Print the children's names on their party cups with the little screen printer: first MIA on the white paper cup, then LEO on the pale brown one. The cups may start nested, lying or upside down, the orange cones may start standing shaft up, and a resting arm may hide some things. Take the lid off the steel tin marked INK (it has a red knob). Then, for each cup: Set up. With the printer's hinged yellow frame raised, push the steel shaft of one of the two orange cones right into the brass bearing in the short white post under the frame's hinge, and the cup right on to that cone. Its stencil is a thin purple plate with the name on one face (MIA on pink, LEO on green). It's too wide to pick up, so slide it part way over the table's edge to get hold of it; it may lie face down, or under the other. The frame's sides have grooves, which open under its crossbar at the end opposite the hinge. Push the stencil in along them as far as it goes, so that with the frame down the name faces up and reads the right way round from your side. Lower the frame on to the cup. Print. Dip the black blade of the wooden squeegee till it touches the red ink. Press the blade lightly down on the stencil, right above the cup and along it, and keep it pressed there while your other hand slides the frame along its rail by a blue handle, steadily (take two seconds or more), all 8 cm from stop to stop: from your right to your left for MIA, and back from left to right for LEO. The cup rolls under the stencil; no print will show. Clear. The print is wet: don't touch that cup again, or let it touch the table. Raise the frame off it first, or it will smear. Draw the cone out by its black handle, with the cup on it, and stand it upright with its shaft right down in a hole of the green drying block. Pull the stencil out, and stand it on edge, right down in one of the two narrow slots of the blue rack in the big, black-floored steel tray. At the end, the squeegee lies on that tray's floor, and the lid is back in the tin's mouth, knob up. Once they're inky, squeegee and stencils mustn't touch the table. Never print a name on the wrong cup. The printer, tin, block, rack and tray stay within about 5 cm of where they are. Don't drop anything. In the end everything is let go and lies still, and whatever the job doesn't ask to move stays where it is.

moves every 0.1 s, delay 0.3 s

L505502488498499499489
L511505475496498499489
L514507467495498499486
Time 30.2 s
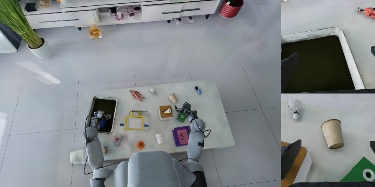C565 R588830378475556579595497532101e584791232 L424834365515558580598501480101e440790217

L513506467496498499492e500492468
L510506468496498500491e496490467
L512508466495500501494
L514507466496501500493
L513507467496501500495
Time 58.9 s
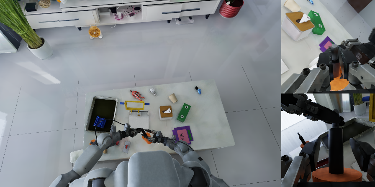C565 R506807308409513539541533585038e621766210 L507802314587538533550435443010e390756217

R500501500500500500480
R500501500500500500480
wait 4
L500500500500500500518
L500500500500500500518
L500500500500500500516
L500501500500500500505
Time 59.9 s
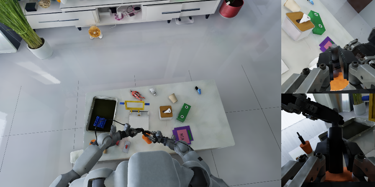C565 R506807308409514539541533585021e620766210 L507802314586538533550435443011e390756217

hold
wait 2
L487495496
L474490491
R497508508493503499490 L466488490
R494516517486507498490 L467488489
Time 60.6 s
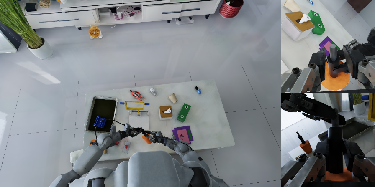C565 R506808308409514539541533585021e620767210 L506802313587537533550434443027e388753216

R492517521483509498490 L469499498e484468501
R492518521483508499490 L471512507e492485505
R492519521484508499490 L470521513
R493523522484509498490 L469521515
R493525521484509498490 L469521516
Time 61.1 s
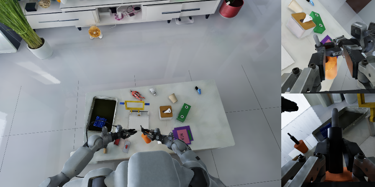C565 R504815315413525543550548572021e616771211 L492798310587537533549434443027e381740214

R493526521484509498490 L470521517
R494527521484509498490 L470521517
R494527520484509499490 L470520517
R495528521485510499490 L470521516
R494529520485510499490e483513521 L470521517
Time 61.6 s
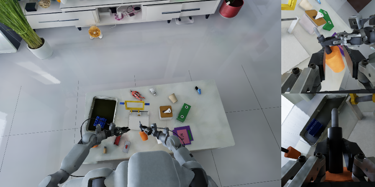C565 R500827325422541546561564547021e604779214 L478808317587537532549434443027e381742217

R494529519485509499490e488510525 L470521517
R495531518486508498490 L470520517
R496518510492505499490 L481512511
R497516508493505499490e498503516 L483511510
R499520510492506499490e502502520 L484511510
